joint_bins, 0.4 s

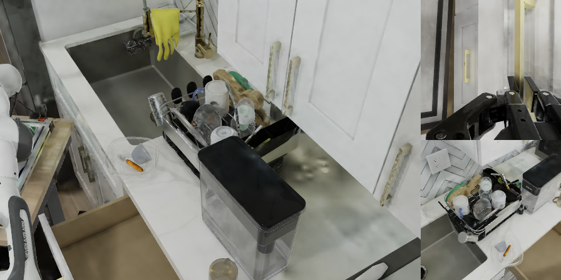R joints -53 69 -26 -57 55 83 -37, 378 -532 -143, 31 63 -71, 62 43 65, 11. Camera 807 -1160 1106, -5 73 -68, 100 8 1

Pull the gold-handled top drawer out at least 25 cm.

127 129 129 131 127 127 129 67
